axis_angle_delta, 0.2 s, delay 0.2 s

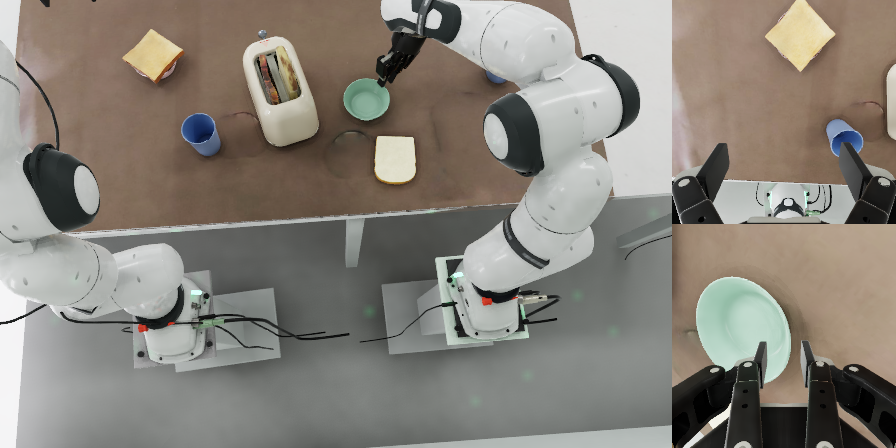R 501 -190 64, -22 33 -92, 52 -75 -40, 32. L 529 450 372, 2 0 -100, 5 -100 0, 88. Camera -178 -26 1145, 27 -1 -96, -7 -100 -1

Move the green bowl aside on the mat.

right position: -0.7 0.6 -2.5; rotation: -0.48 -0.76 -0.44 0.3; gripper: 3.2
